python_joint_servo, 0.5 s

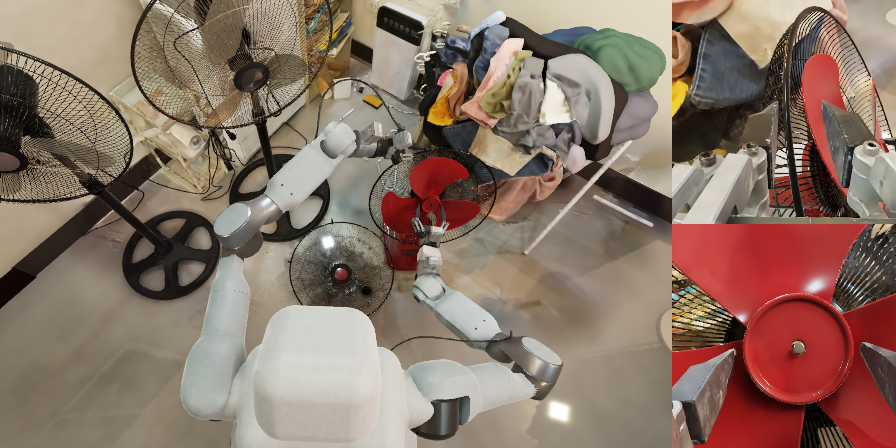R joints -40 32 -32 96 48 33 45, 606 -335 430, 99 -8 9, -8 -100 -1, 77. L joints -21 -87 44 -45 -48 16 45, 682 -270 623, 21 -90 -39, -97 -14 -21, 27. Camera -2 -15 1505, 44 0 -90, 4 -100 1
right.servo_j([-0.702, 0.553, -0.562, 1.674, 0.842, 0.574, 0.783])
right.gripper.move(0.077)
left.servo_j([-0.370, -1.523, 0.765, -0.780, -0.836, 0.278, 0.779])
left.gripper.move(0.027)

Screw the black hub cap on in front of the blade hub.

right.servo_j([-0.744, 0.490, -0.565, 1.767, 0.814, 0.586, 0.842])
right.gripper.move(0.079)
left.servo_j([-0.370, -1.448, 0.756, -0.866, -0.845, 0.310, 0.767])
